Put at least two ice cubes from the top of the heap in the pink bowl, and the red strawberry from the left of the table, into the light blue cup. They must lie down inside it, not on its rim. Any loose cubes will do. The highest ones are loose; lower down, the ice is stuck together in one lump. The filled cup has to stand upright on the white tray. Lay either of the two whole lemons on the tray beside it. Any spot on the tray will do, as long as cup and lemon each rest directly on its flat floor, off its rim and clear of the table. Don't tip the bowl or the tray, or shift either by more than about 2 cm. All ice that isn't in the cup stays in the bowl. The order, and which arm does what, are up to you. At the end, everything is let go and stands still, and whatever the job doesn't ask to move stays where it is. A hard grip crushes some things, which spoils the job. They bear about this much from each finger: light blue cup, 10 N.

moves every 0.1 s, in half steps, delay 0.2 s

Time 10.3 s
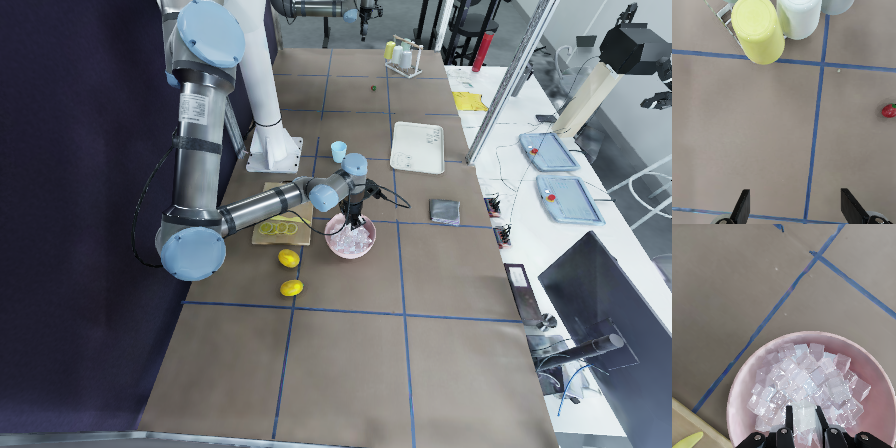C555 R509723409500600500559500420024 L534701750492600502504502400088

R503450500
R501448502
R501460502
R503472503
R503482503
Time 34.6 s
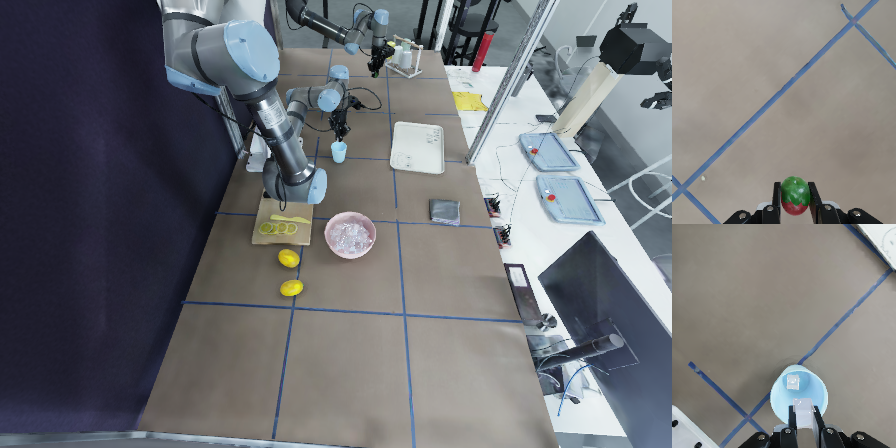C555 R498721533500600500566500425019 L553729693500600500427500432030

R497548500
R497548500
R497548500
R497548500
R497548500
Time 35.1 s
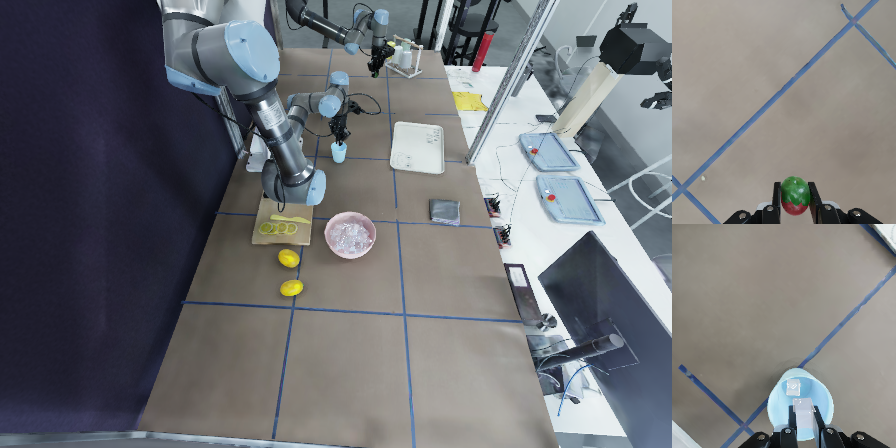C555 R498728533500600500566500425019 L553729693500600500427500432030

R497550500
R497550500
R497546500
R497542500
R497534500
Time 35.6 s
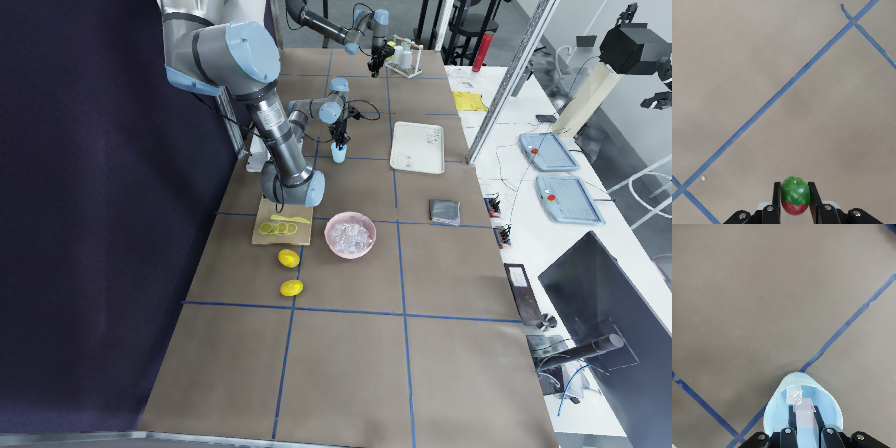C555 R498735533500600500566500425019 L553729693500600500427500432030

R497526500
R497520500
R497514500
R497510500500500500514
R497506500500500500506
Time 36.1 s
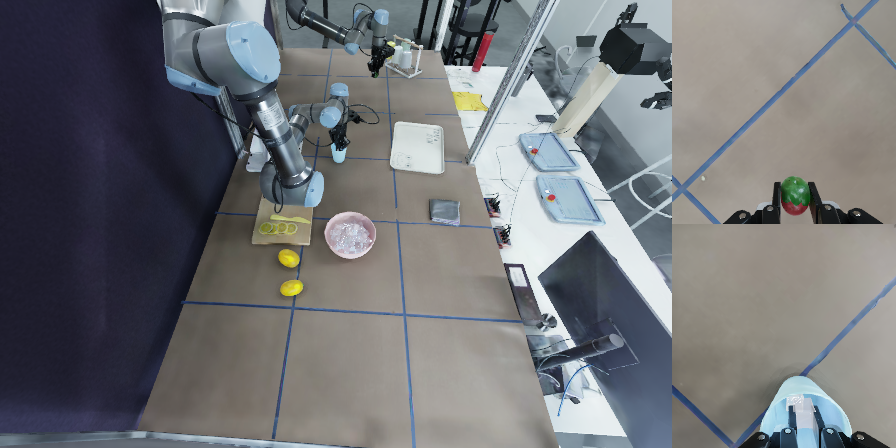C555 R498739533500600500566500425019 L553729693500600500427500432030

R497504500500500500506
R498504501500500500506
R500502500500500500506
R500502500500500500495
hold
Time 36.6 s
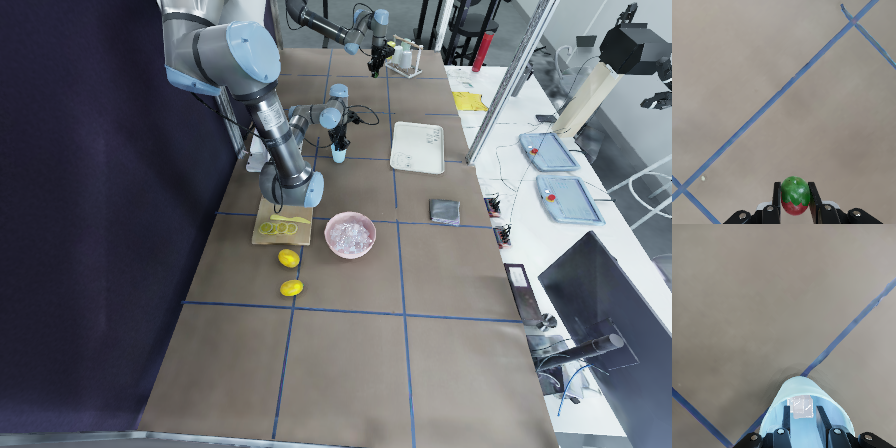C555 R498740533500600500566500425027 L553729693500600500427500432030

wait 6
R500488500
R500476500
R500466500
R500458500
R501454502
R503450503
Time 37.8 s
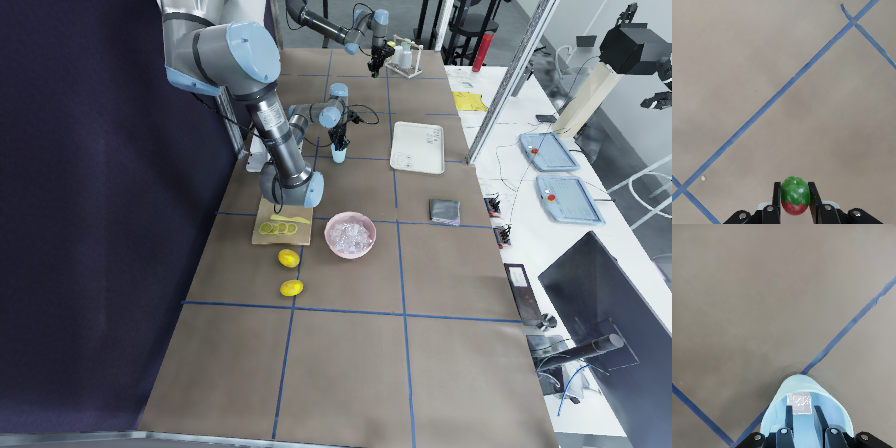C555 R498738533500600499566500425025 L553729693500600500427500432030

R503450503
R503450503
R501450502
R501450502
R501450502500500500540
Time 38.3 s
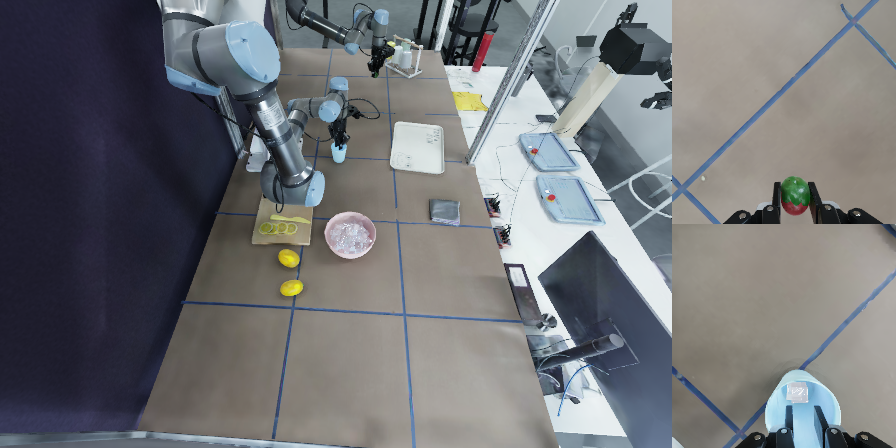C555 R498732533500600499566500425025 L553729693500600500427500432030

R501450502500500500540
R503460503500500500540
R503472503500500500540
R503482503502500499540
R501488502502500499540
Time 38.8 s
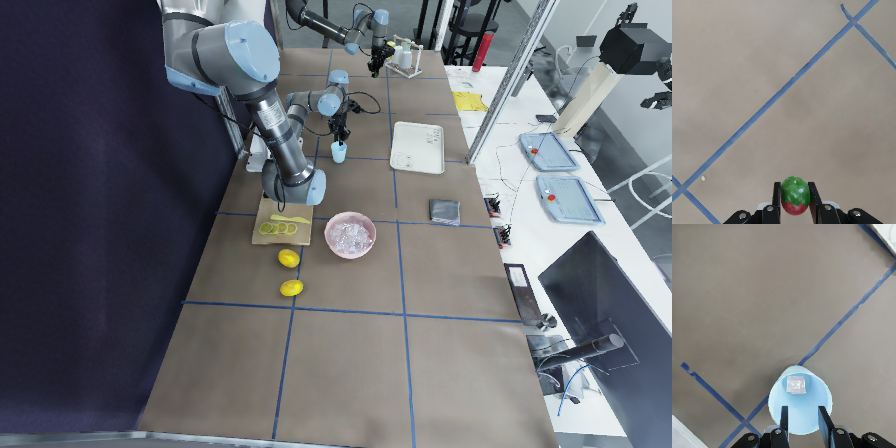C555 R498725533500600499566500425041 L553729693500600500427500432030

R501492502502500499525
R501496502500500500524
R502498499500500500519
R502500499500500500508
hold
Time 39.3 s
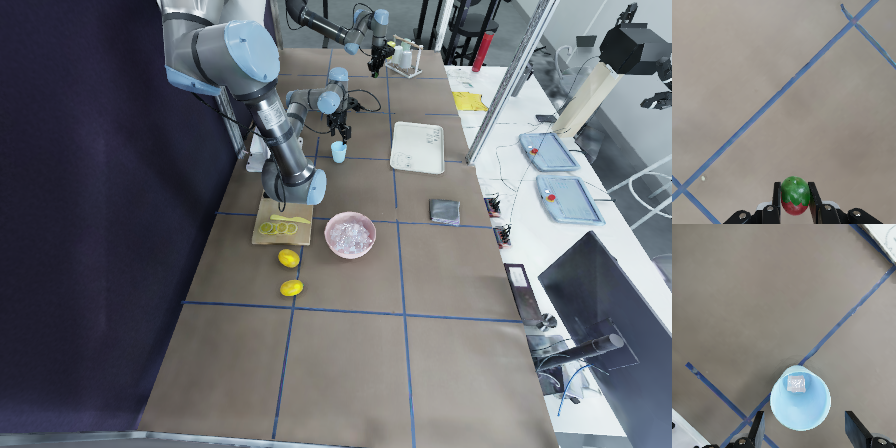C555 R498723533500600500566500425084 L553729693500600500427500432030

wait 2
R497506490500502500500
R488518460500510500500
R477534415500520500500
R462548363500532500500
R444556313500544500500
R428552271500552500500
